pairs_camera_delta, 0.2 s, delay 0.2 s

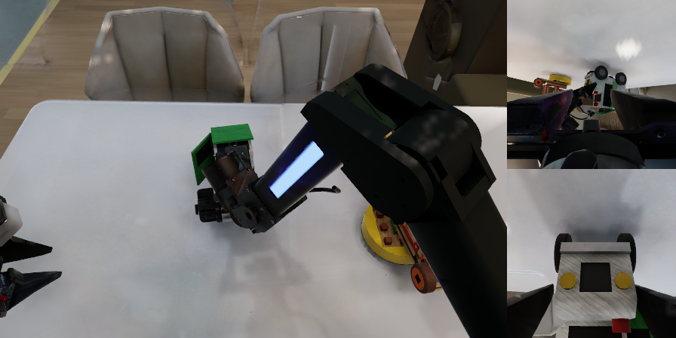R -25 60 751, -9 0 100, -99 12 -9, 83. L -309 142 568, 69 8 72, -58 -53 62, 52. Camera 702, 0 -64 -76

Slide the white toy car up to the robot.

R: position x=-3 y=+0 z=+0 rotation rx=-0.3 ry=-0.7 rz=-0.1 grip=-49 | L: position x=+0 y=+0 z=+0 rotation rx=-0.1 ry=+0.0 rz=+0.0 grip=+1
